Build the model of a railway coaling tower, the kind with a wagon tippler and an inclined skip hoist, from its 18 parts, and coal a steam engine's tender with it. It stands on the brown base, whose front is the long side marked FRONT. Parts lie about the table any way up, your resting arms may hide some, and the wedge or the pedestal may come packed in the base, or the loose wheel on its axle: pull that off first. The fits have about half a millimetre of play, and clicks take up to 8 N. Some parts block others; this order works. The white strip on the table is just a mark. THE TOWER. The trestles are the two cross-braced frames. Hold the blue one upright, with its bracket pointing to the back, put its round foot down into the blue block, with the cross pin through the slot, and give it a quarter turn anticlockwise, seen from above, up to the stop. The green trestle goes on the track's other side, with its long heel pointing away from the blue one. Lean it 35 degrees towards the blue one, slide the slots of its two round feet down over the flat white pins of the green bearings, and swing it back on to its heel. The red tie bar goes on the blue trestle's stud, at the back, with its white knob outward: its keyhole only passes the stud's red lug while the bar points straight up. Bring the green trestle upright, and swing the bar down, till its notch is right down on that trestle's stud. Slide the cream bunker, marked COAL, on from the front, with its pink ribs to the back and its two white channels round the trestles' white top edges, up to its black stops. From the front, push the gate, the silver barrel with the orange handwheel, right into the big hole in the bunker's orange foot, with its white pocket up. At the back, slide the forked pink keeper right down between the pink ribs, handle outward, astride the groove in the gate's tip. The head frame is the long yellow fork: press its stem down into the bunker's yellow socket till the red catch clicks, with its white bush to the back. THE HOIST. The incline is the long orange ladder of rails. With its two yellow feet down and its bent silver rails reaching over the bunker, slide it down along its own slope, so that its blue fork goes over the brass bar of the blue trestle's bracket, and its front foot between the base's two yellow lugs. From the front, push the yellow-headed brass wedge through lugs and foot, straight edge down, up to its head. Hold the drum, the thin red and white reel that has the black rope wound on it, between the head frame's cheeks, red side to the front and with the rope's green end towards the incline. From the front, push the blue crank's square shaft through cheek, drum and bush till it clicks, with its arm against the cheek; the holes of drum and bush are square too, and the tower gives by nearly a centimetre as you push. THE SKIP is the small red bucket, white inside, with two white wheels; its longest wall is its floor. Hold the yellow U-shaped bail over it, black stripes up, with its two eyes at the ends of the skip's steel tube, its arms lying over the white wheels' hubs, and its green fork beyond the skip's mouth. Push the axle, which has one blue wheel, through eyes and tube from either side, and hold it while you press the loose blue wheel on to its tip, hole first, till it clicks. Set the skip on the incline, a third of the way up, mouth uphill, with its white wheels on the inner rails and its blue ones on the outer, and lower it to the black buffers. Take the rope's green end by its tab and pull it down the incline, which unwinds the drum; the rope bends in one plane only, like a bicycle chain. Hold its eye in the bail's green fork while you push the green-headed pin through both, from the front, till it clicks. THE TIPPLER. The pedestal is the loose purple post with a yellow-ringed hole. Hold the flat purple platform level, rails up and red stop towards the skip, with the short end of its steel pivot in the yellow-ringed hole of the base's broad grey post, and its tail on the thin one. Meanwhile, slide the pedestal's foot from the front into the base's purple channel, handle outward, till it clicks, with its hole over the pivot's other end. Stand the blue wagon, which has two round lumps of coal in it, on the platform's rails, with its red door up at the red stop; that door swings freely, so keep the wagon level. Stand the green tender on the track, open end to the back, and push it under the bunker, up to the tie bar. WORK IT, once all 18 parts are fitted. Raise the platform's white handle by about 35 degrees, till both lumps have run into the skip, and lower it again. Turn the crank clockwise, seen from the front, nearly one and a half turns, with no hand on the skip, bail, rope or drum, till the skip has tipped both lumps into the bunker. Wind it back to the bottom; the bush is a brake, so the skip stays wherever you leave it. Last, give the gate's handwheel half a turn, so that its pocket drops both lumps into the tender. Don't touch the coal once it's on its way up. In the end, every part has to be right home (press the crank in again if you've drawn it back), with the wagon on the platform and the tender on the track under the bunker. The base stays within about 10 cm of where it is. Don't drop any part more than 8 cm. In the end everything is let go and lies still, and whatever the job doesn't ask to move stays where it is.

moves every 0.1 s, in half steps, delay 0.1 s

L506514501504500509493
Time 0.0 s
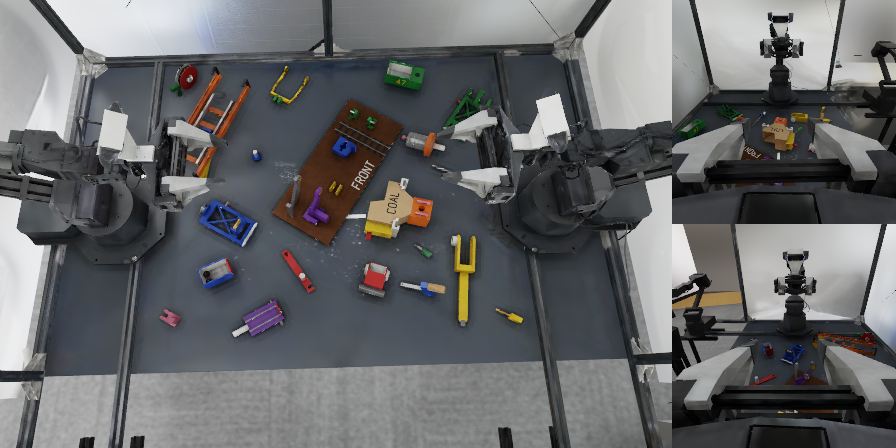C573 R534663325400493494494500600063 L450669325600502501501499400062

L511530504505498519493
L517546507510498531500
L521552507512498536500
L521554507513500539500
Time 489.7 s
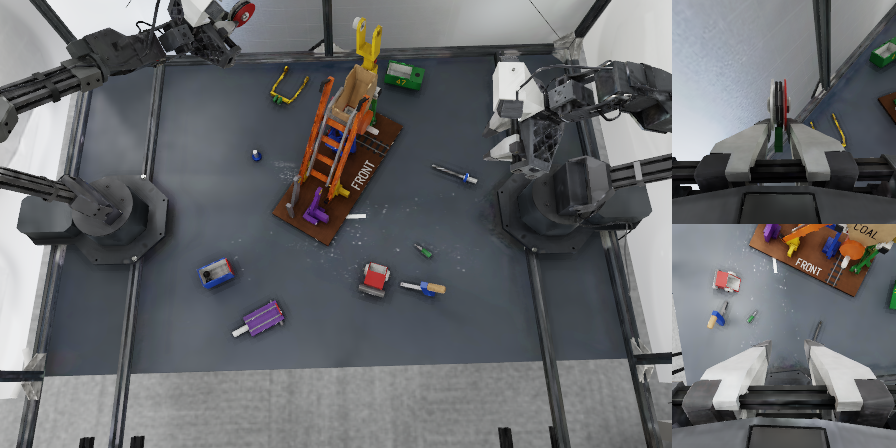C573 R556671333450587504507499600035 L445682414547550573570530435016

L562382541501478498490
L563378526497478496490
L561376514496480495490
L560374495492480493490
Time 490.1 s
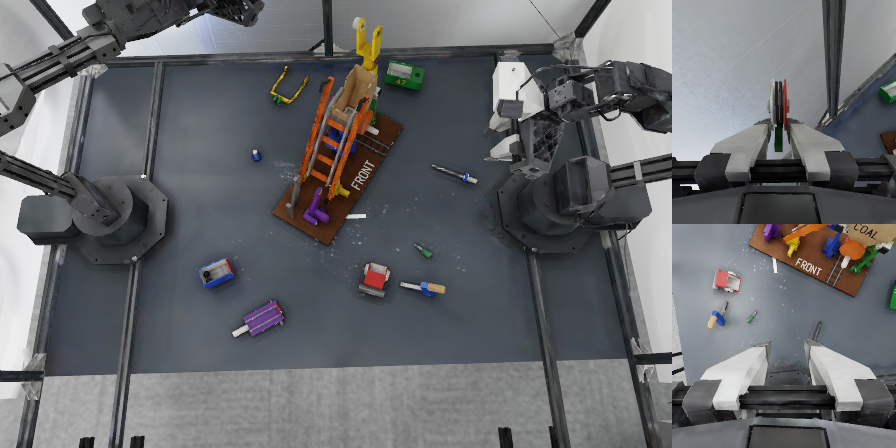C573 R556671333450587504507499600035 L456663419537551577578528444016

L561378481491482492490
L559384464486484492490
L558392450484486491490
L555418446483490493490
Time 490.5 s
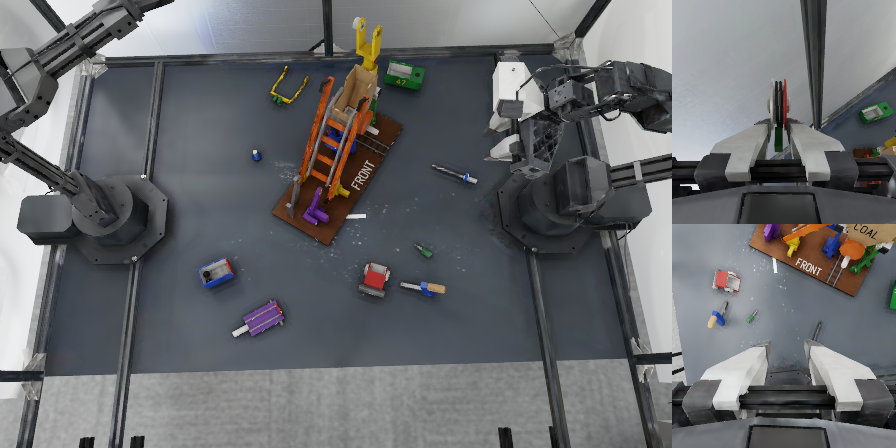C573 R556671333450587504507499600035 L467644413531557576584521450016

L551438446484492491490
L549450449486494492490
L551466453488496493490
L559482453488498493490
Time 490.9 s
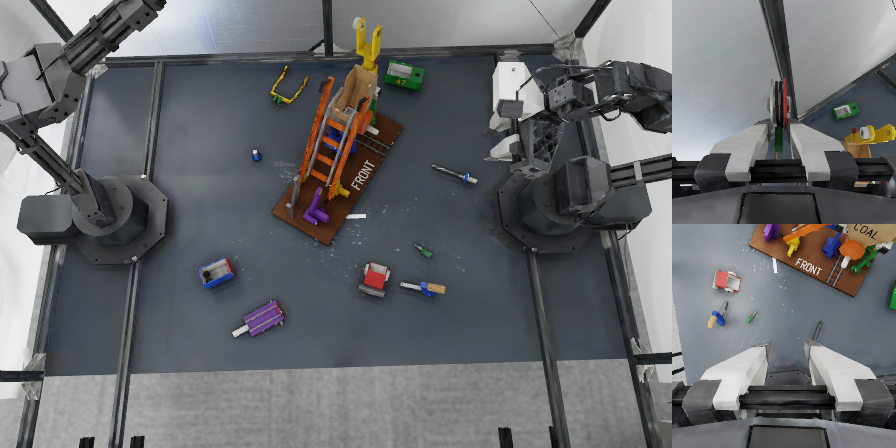C573 R556671333450587504507499600035 L476637403531564571586513450016

L563492453488498493490
L541490468494498494490
L541498472496498495490
L547504474496498495490
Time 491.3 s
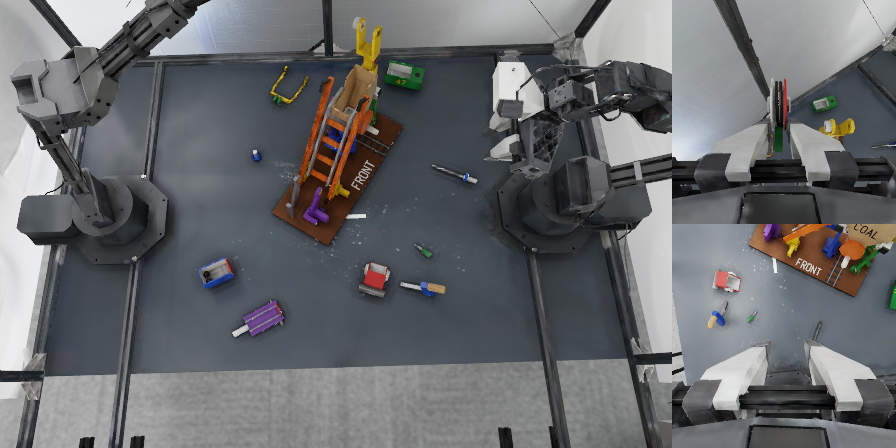C573 R556671333450587504507499600035 L486638396533568566586508449016

L559514469494500494490
L541504472496500495490
L541508472497500496490
L545512473497498494490
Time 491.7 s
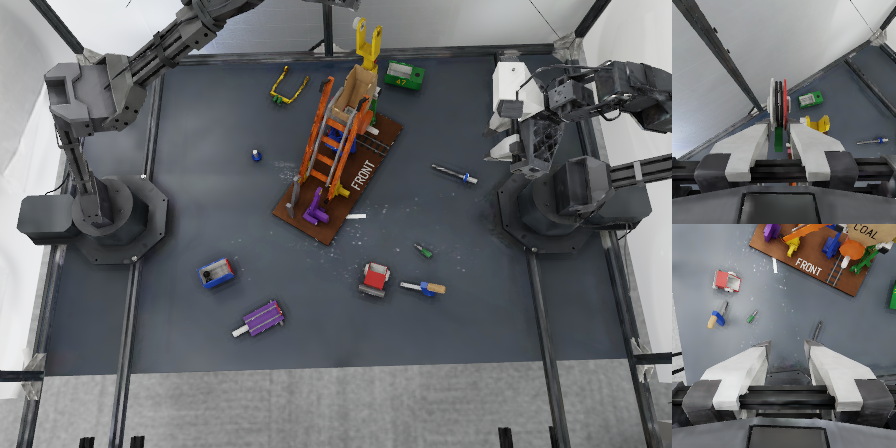C573 R556671333450587504507499600035 L495642391534570563585506448016

L552520469497500494490
L538510473
L525510480
L516514488500498496490
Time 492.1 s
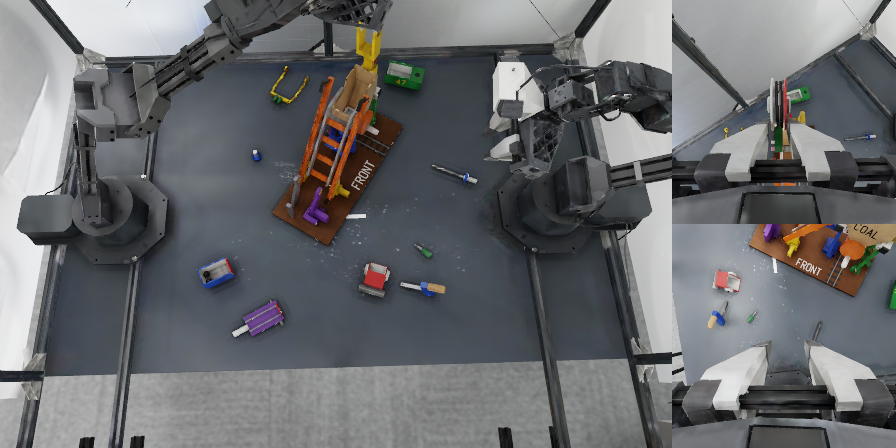C573 R556671333450587504507499600035 L504648385535572560585503447016

L514520492
L510520494
L508512493
L502508497
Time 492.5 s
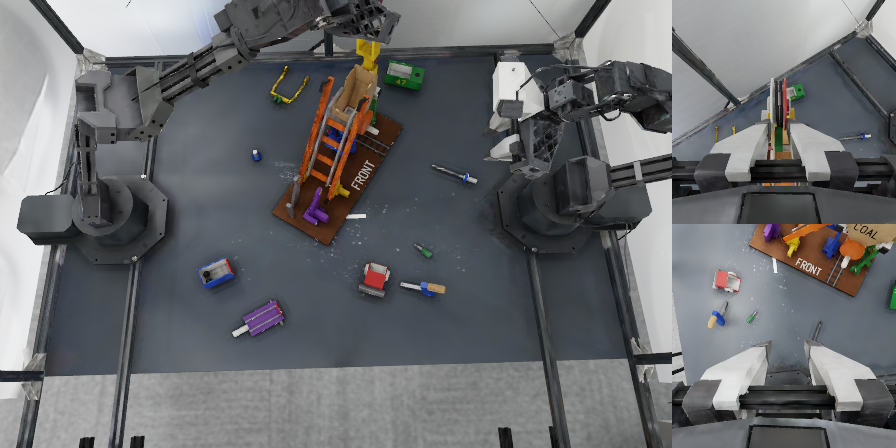C573 R556671333450587504507499600035 L507653383536572560585502447016

L495508504
L492504507
L490494506
L487484507503498495490
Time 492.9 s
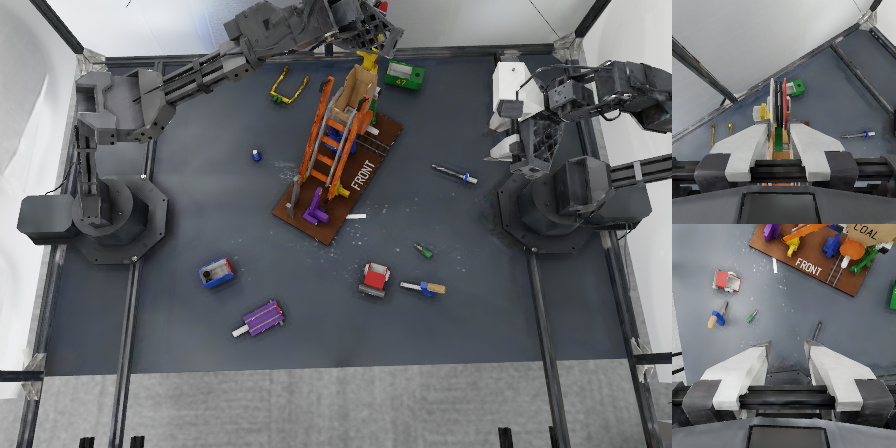C573 R556671333450587504507499600035 L508660383534573559585503447016

L486476504504498493490
L485476506503498495490
L485474506503496495490
L487474507
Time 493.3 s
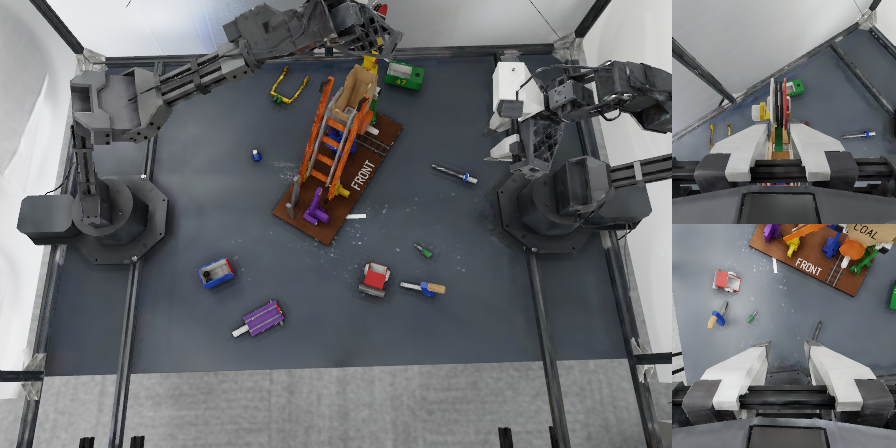C573 R556671333450587504507499600035 L508660383535573559585502447016

L487474507
L487474507
L487474507
L489476503
L492480502
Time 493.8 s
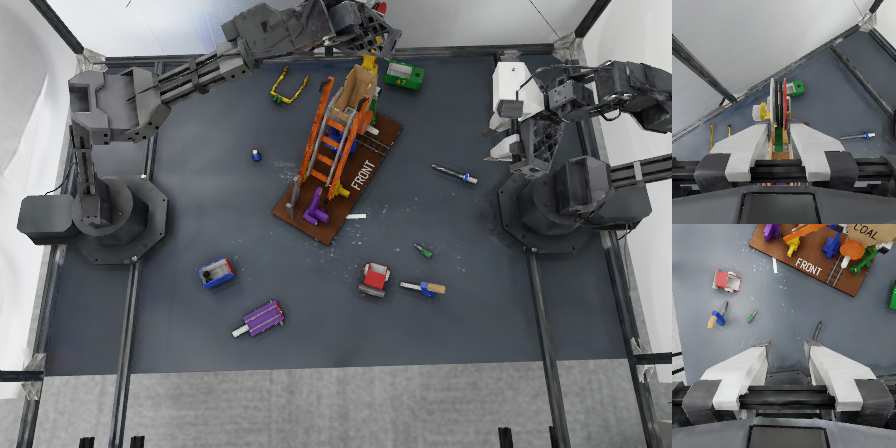C573 R556671333450587504507499600035 L507658383535572560585502448016

L495490504
L499496502
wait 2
R494516494498506495500
R489528491496512491500
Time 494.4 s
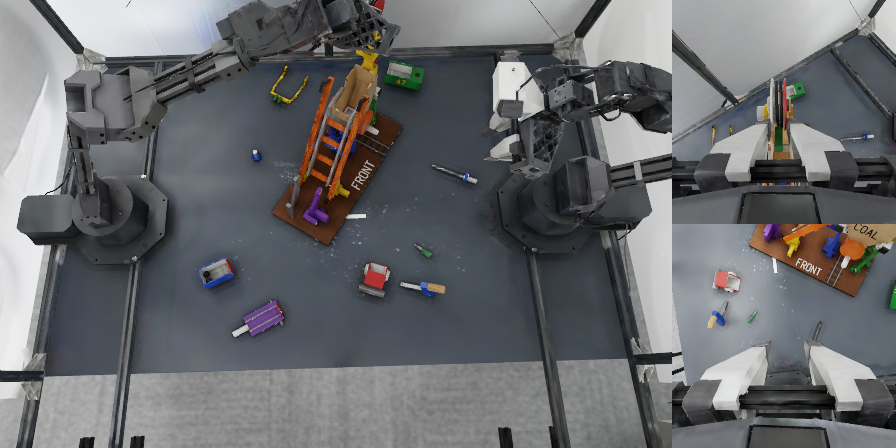C573 R556672333451587505509500600035 L507657383535571561585502448016

R480546482500516484507
R476560477502518480507
R477566471506518481500
R479564472509518484500
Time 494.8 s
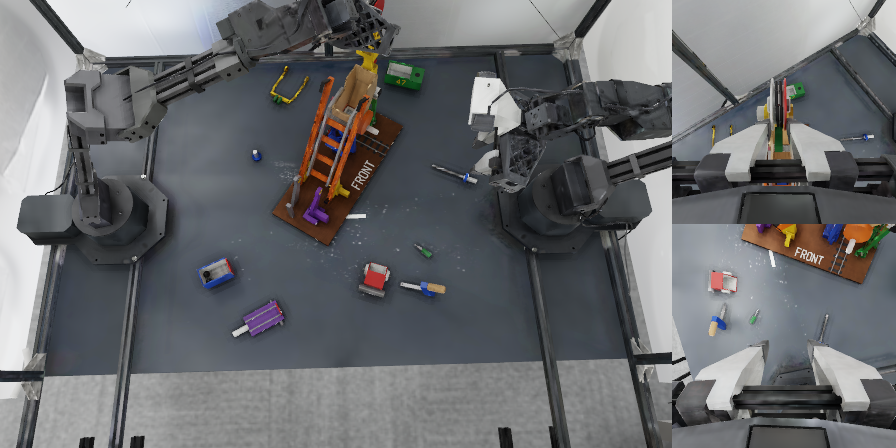C573 R552680329460591509521499598042 L507657383535571561585502448016

R481562469513518489500
R482560467516516493500
R485556462517512498500
R487554461518512501500
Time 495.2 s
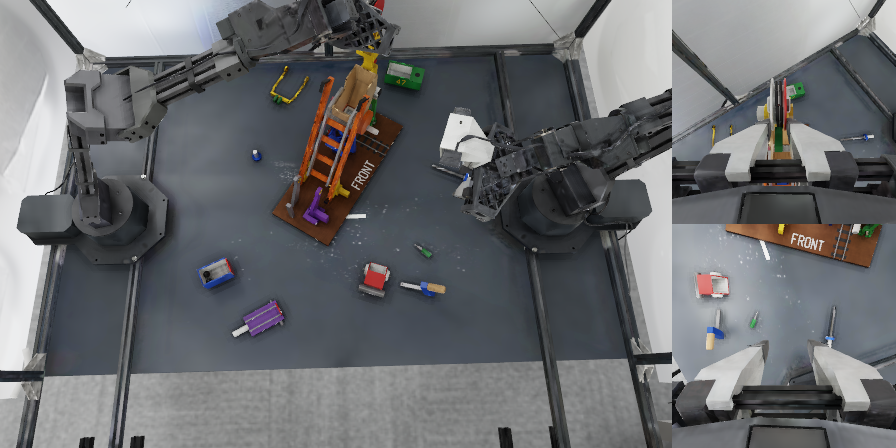C573 R548690322467592520532491594042 L507657383535571561585502448016

R489550457518510508500
R492548457519508511500
R495546451517504514500
R498544451518502517500
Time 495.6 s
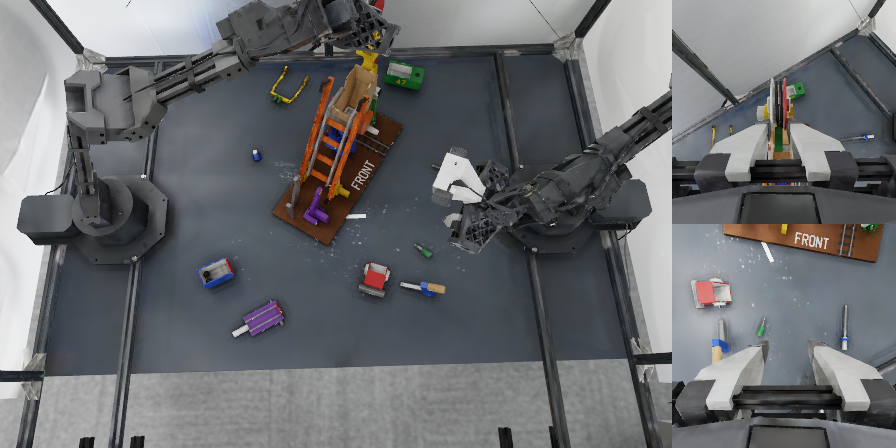C573 R546698313463588530540485591042 L507657383535571561585502448016

R500542447516498520500
R502540444514496524500
R507540442510494526500
R511538440507492529500
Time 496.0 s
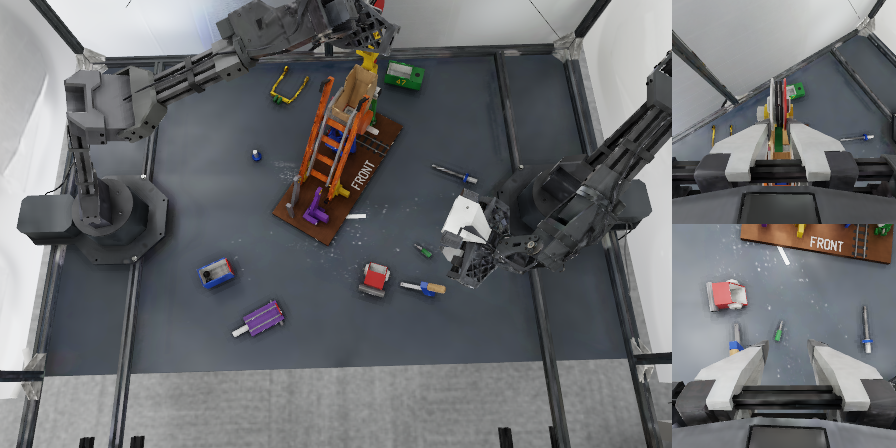C573 R546705303454581536542485589042 L507657383535571561585502448016

R515536440504488530500
R518536439502486529500
R514522462503488520500
R517524466499486518500
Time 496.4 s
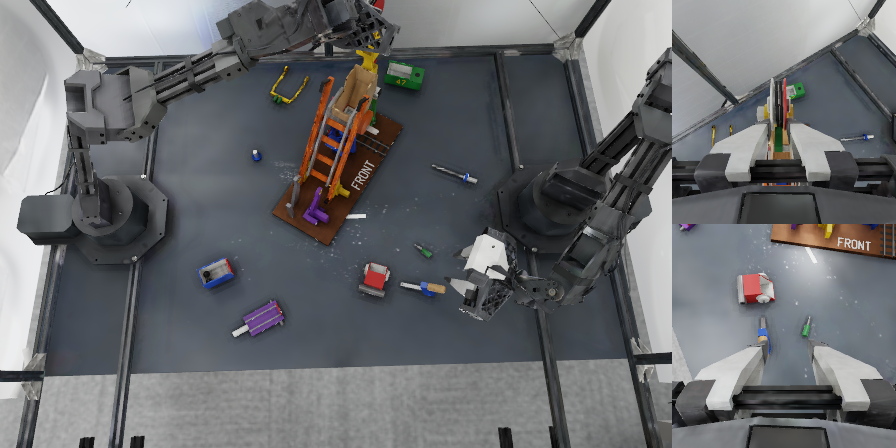C573 R549713289438572532538492592042 L507657383535571561585502448016

R521530459496486523500
R519524467496488519500
R514534478500488512500
R507542492500494509500
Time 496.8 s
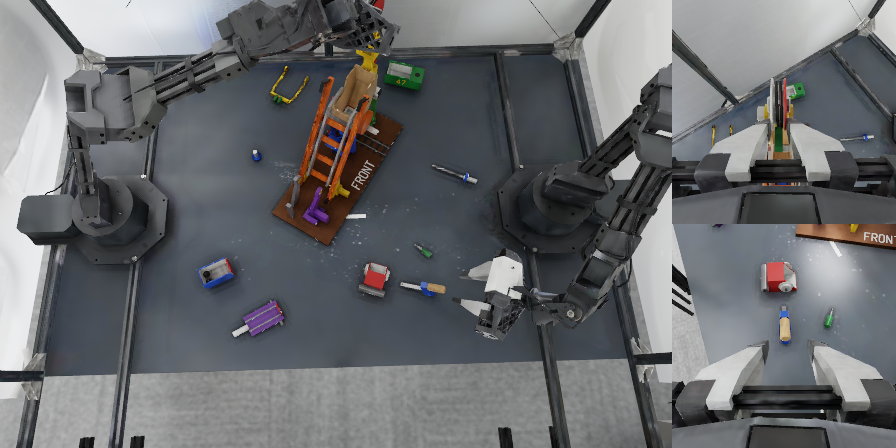C573 R552718282430566525533499594042 L507657383535571561586502448016

R505544496501494507500
R504536497501494507500
R494526506502496505500
R489520512503496504500
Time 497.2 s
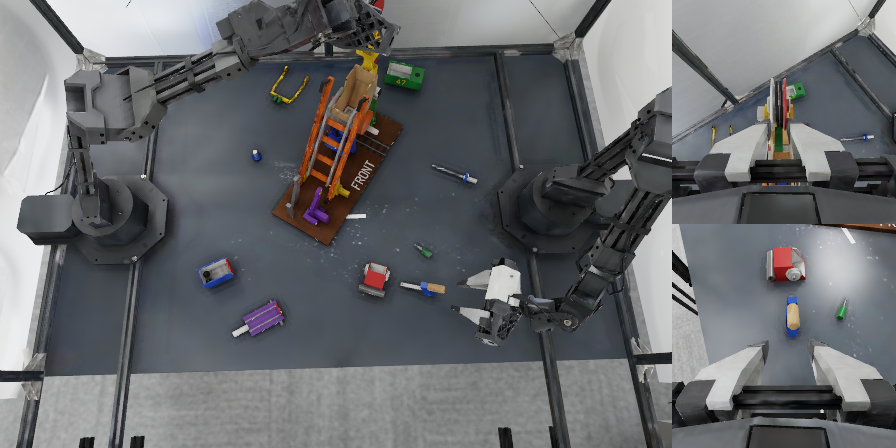C573 R552725280428565523531501595042 L507657383535571561586502448016

R486514517
R485510519
R484508521
R486508522
